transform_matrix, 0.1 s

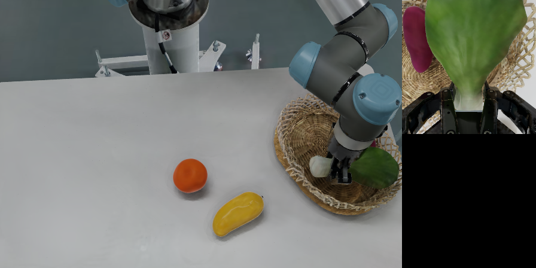R 382 580 63, 0 0 -100, 95 33 0, 44. Camera 855 461 973, -43 -18 -89, -39 92 0
matrix: -0.327 0.945 0.002 0.382 0.945 0.327 0.000 0.580 0.000 0.002 -1.000 0.063; gripper: 0.044

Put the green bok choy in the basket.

matrix: -0.327 0.945 0.002 0.382 0.945 0.327 0.000 0.580 -0.001 0.001 -1.000 0.041; gripper: 0.004
